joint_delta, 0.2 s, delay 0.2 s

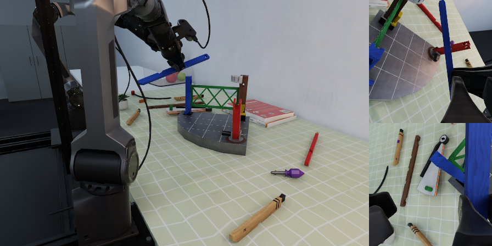R joints 55 93 -81 -18 33 67, 310 73 238, 55 49 -67, 9 -84 -54, 19. L joints 2 71 -61 -61 62 34, 299 140 292, 47 -75 -47, -43 -66 61, 23. Camera -46 -676 337, 42 84 -34, 89 -45 0

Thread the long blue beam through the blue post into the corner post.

R476511462481449571481 L502510501491506506501
